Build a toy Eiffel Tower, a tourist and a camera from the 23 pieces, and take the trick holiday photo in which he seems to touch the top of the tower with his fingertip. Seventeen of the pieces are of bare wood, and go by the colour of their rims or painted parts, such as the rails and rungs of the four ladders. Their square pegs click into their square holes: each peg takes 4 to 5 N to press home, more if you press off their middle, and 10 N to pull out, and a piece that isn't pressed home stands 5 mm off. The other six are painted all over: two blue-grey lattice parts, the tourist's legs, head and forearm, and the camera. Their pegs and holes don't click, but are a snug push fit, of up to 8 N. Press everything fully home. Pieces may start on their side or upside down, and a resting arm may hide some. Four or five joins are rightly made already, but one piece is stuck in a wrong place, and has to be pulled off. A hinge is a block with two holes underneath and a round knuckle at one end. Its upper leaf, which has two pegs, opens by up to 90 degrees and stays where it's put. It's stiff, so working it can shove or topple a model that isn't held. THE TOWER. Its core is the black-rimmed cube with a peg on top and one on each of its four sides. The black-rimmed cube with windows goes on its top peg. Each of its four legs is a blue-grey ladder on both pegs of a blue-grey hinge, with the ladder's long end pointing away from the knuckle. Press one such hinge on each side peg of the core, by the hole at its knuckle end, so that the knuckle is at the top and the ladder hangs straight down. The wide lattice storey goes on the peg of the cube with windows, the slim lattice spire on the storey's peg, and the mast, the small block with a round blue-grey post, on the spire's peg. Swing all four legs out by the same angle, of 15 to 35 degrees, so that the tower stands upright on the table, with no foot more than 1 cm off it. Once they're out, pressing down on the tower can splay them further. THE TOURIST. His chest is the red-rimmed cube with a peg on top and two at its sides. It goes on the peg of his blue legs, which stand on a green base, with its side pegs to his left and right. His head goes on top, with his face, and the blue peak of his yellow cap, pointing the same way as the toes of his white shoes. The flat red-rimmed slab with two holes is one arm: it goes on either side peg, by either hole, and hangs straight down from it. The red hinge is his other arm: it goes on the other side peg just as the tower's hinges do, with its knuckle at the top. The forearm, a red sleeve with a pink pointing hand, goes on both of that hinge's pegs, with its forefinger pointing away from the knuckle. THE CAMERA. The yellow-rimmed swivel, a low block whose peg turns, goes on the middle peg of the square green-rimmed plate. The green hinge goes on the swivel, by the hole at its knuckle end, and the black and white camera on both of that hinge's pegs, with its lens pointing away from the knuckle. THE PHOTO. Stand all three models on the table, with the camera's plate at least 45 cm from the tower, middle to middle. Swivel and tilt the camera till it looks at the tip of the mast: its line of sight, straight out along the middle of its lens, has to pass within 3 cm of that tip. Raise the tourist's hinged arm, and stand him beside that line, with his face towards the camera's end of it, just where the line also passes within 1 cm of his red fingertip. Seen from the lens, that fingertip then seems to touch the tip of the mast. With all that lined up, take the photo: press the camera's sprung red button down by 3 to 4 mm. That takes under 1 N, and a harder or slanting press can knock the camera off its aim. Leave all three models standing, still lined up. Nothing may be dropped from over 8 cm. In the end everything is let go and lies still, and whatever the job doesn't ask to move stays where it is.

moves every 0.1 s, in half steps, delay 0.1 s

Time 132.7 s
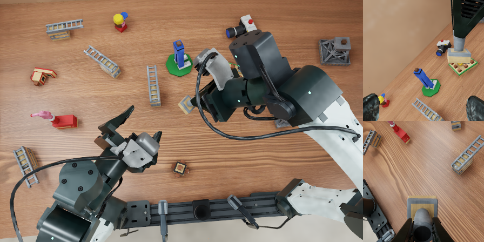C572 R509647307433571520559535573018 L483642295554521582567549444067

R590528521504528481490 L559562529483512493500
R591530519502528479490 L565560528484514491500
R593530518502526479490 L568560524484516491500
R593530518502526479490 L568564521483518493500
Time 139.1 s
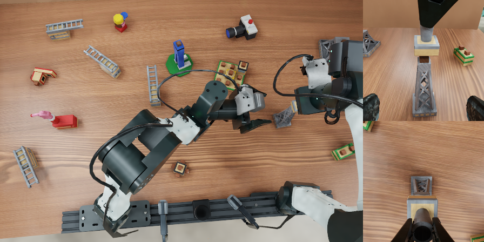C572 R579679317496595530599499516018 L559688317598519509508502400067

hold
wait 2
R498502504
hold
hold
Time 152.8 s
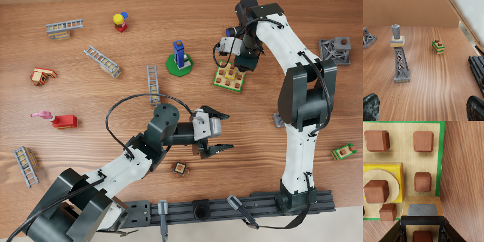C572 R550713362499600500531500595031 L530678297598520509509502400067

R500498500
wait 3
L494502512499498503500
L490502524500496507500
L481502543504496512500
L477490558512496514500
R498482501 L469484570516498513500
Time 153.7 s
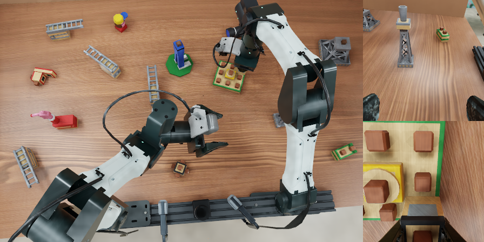C572 R550712362499600500531500595031 L525683302595530512514496401067

R498464504503500501490 L461488571517500515500
R497452509507500500490 L464492564516502513500
R491436516511498502490 L459496560516504513495
R491424511513498501490 L452496557514504513495
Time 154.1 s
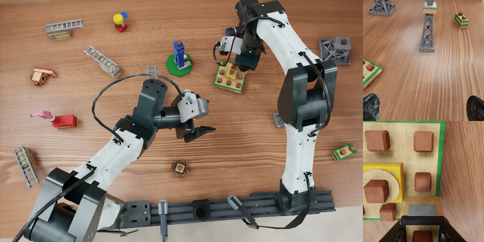C572 R550709361501600499530501595031 L516684312590540517519498402065

R489416512514496503490 L449494557512504511500
R480420506520490501490 L444490553511506509500
R471424501527484501490 L441490548510508508500
R467424491529482499490 L441486548511508505500
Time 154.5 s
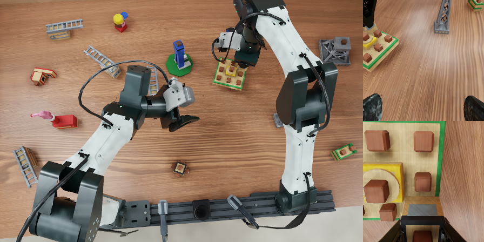C572 R547703361502600502526497597031 L504686319585549517522496403063

R466418482530480498490 L438482543513508501495
R467420484530480498490 L434478538510506498495
R470428484529480497490 L435478536512506496500
R470432484529480497490 L433472534513506494500
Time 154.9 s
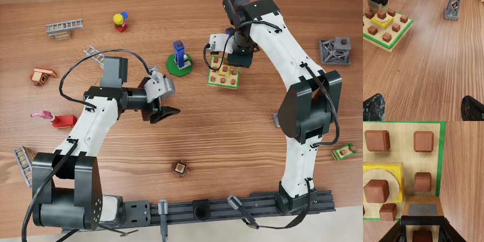C572 R540696358502599515514485598031 L491686324584552517525493403059

R471434483529480497490 L432470532513504491500
R471434483529480497490 L432468532512504489500
R471434483532480497490 L432464528513502486494
R471436483532480497490 L429460527516500484494
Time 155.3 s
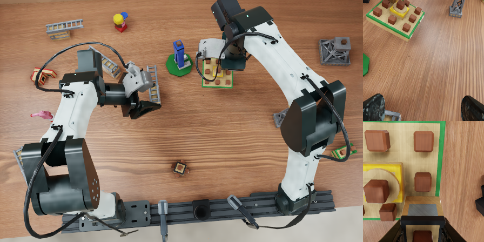C572 R534691356502596527502473596031 L478683326585550517527487405056

R472438481530482498490 L428458526519496485500
R470440482530482498490 L428458526520494484500
R470440482532482497490 L427458524520492484500
R471442483532482497490 L427458524522490482500
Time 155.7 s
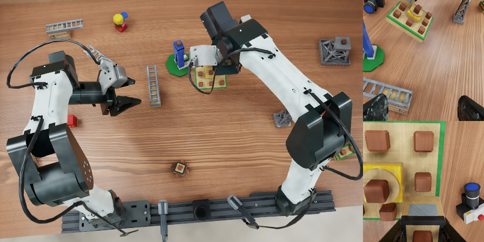C572 R527687353499592539491461592031 L464677326587544523533485407053

R465438481535480498490 L427460524520486479494
R460436477539478497490 L427464524518482477494
R452434473543478499490 L471480528510488479500
R451436471543478499490 L513494530503496483500
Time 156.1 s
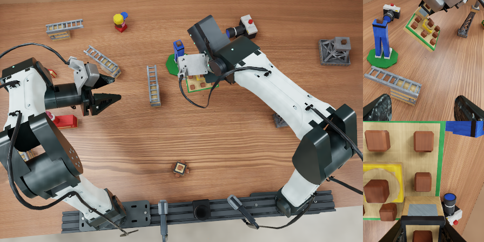C572 R517682350494584554479446581031 L453673327588534533540483410048

R452438470543480499490 L531498527497500485500
R453442471543480499490 L533500519489500484500
R452444470544482501490 L519500514488496486500
R451446471544482501490 L511502509489496488500
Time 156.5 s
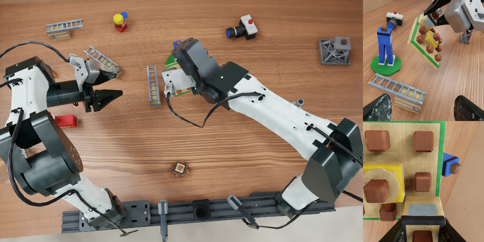C572 R505678346484570569469430564031 L456673330589532532539483410048

R450448469546484503490 L509500506490498490500
R450452469546484503490 L509498506494498492500
R450456466545486505490 L509500506497500492500
R452458465543488506490 L509498506496500491500
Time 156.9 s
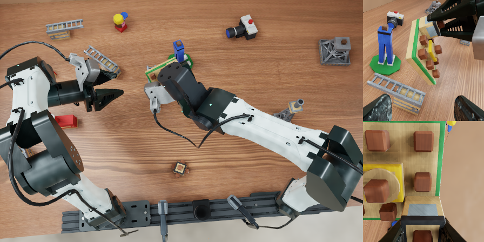C572 R491675341472552581465416541031 L456673330589532533540481410048

R475462474531494503490 L509498506497500492500
R481470479527498503490 L509500506497500492500
R481474486526500506490 L507500507497500492500
R477480484523500506490 L509500506497500492500
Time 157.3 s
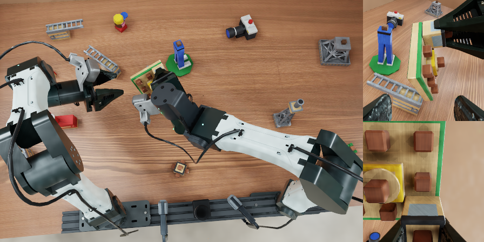C572 R483671337464536586467409524031 L456673330589531533540480410048

R483496485516500501490 L507500507497500492500
R489506491513500501490 L507500507497500492500
R493502493511502502490 L507500507497500492500
R494502495509502503490 L507500507497500492500
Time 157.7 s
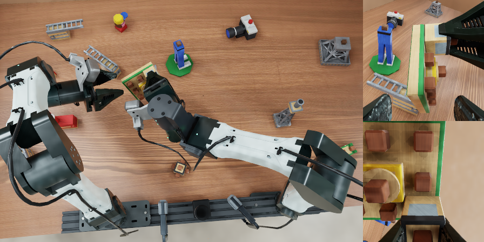C572 R479672334462528588468407516031 L457673330589531533540480410048

R494500495509502503490 L507500507497500492500
R495500496507502503490 L507500507498500494500
R497502495507502503490 L505500507
R497502495508502504490 L502498503
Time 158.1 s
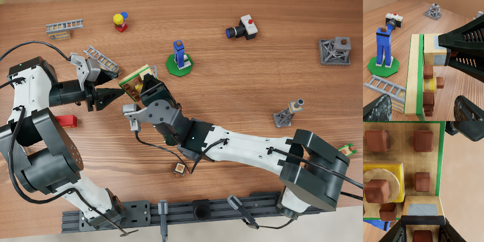C572 R477673333461526588469406513031 L458673330590529532539479410048

R499498496505502504490
R503498498
R506492501
R507490500
